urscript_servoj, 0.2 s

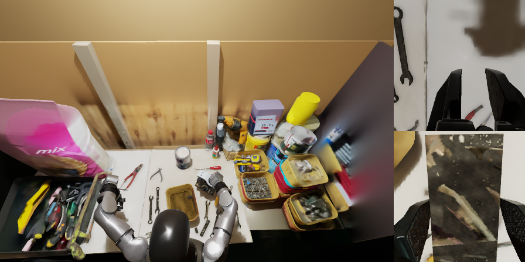R joints -90 -40 99 43 64 34 44, 367 -124 62, 15 29 -94, 86 -51 -2, 62. L joints -115 73 -133 38 85 -83 35, 206 336 132, -18 -4 -98, -18 98 -1, 22. Camera -50 -61 1051, 66 0 -75, 3 -100 2
servoj([-1.5714, -0.6982, 1.7309, 0.7574, 1.1204, 0.5945, 0.7715]) # right
rq_move(62) # right
servoj([-2.0000, 1.2814, -2.3263, 0.6652, 1.4753, -1.4482, 0.6071]) # left
rq_move(188) # left

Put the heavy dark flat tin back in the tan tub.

servoj([-1.6654, -0.7337, 1.7806, 0.7652, 1.0037, 0.4533, 0.9876]) # right
rq_move(101) # right
rq_move(191) # left
